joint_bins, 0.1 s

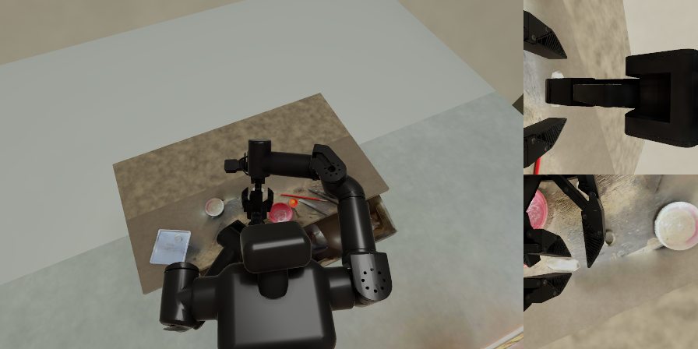R joints -96 -4 106 -75 -50 67 44, 483 12 62, 0 0 -100, 100 -8 0, 23. L joints -1 12 -37 -118 24 36 44, 483 14 55, 90 -8 -43, -8 -100 0, 83. Camera -120 29 1254, 49 -3 -87, -7 -100 -1

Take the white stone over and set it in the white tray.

128 128 128 128 128 128 128 0 128 128 128 128 128 128 128 207
